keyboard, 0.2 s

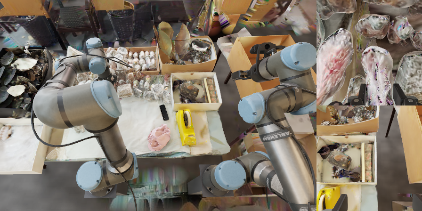R 384 625 482, 1 89 46, 100 -2 3, 88. L -295 934 635, 5 98 -17, 95 0 30, 41. Camera 1032, 1 88 48, 100 -1 0

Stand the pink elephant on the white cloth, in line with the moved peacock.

L> d1 r12 s2 x41
